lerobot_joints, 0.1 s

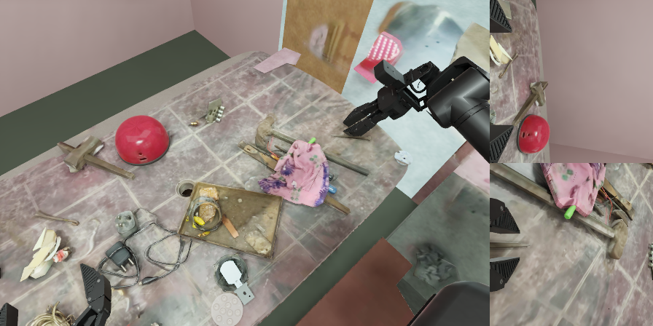R joints 4 -58 -20 -81 -7 29 74, 452 -559 48, 42 37 -83, 66 -75 0, 31. L joints 6 8 14 -156 13 70 -11, 481 235 235, 95 -15 -27, -15 -99 1, 108. Camera 181 73 752, 43 -36 -83, -64 -77 0
{"right_j1.pos": 4.4, "right_j2.pos": -58.2, "right_j3.pos": -20.1, "right_j4.pos": -81.2, "right_j5.pos": -6.7, "right_j6.pos": 29.3, "right_j7.pos": 74.4, "right_grip.pos": 29, "left_j1.pos": 6.4, "left_j2.pos": 7.6, "left_j3.pos": 14.1, "left_j4.pos": -156.0, "left_j5.pos": 12.9, "left_j6.pos": 69.6, "left_j7.pos": -10.6, "left_grip.pos": 100}

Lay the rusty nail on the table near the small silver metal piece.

{"right_j1.pos": 5.1, "right_j2.pos": -57.9, "right_j3.pos": -20.6, "right_j4.pos": -80.4, "right_j5.pos": -6.7, "right_j6.pos": 28.1, "right_j7.pos": 74.4, "right_grip.pos": 28, "left_j1.pos": 6.4, "left_j2.pos": 7.6, "left_j3.pos": 14.1, "left_j4.pos": -156.0, "left_j5.pos": 12.9, "left_j6.pos": 69.6, "left_j7.pos": -10.6, "left_grip.pos": 100}
